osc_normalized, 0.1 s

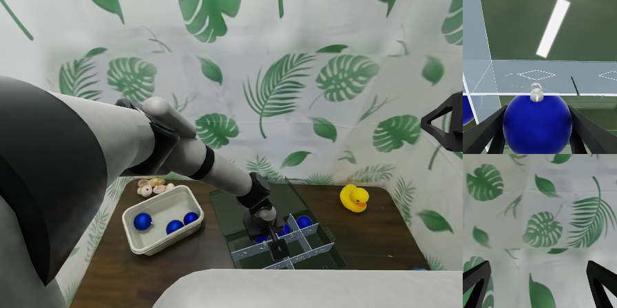R 319 -259 516, 79 -2 -61, 2 100 0, 89. L 379 -26 51, 0 2 -100, -33 94 2, 51. Base. Camera 62 60 708, 71 0 -71, 1 -100 0

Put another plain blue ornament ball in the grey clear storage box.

[0.000, 0.000, 0.000, 0.000, 0.000, 0.000, -0.98, -0.012, 0.001, -0.026, -0.004, 0.003, -0.003, -0.43, 0.000, 0.000, 0.000]
